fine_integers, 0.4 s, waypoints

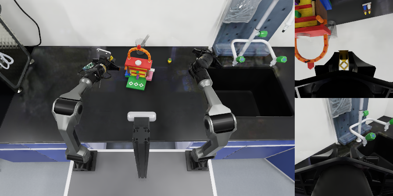R 458 -361 343, 75 -53 -40, -61 -79 -9, 30. L 538 180 216, 86 -26 -45, 32 94 7, 17. Camera -199 -12 1038, 50 -2 -87, -1 -100 2
45773,-36115,34297,22690,-8502,15254,2959,53757,17963,21559,3823,19990,-1332,1676

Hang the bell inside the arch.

45769,-36119,34292,22695,-8498,15244,2968,53739,9365,22110,2375,20227,-898,0
